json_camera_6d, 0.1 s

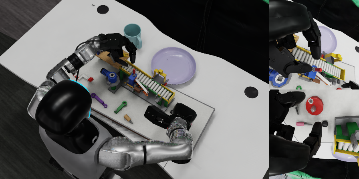R 143 122 1443, -25 42 87, 26 -83 48, 53, tips -12 51 133, -11 116 131, -48 45 62. L -20 -99 1424, 44 86 24, -78 50 -37, 18, tips 6 -76 130, 8 -97 128, -40 -46 63. Camera 1383, 0 -50 -86
{"right": {"position": [0.143, 0.122, 1.443], "rotation": [-0.931, -0.353, -0.099, 0.265, -0.834, 0.483], "gripper": 0.053, "thumb": [-0.012, 0.051, 0.133], "index": [-0.011, 0.116, 0.131], "middle": [-0.048, 0.045, 0.062]}, "left": {"position": [-0.020, -0.099, 1.424], "rotation": [0.440, 0.022, -0.898, -0.780, 0.504, -0.370], "gripper": 0.018, "thumb": [0.006, -0.076, 0.130], "index": [0.008, -0.097, 0.128], "middle": [-0.040, -0.046, 0.063]}}

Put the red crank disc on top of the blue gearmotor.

{"right": {"position": [0.145, 0.127, 1.443], "rotation": [-0.930, -0.355, -0.092, 0.267, -0.827, 0.495], "gripper": 0.059, "thumb": [-0.012, 0.052, 0.133], "index": [-0.011, 0.115, 0.131], "middle": [-0.048, 0.045, 0.062]}, "left": {"position": [-0.020, -0.098, 1.424], "rotation": [0.440, 0.022, -0.898, -0.780, 0.504, -0.370], "gripper": 0.024, "thumb": [0.006, -0.077, 0.129], "index": [0.008, -0.097, 0.128], "middle": [-0.040, -0.046, 0.063]}}
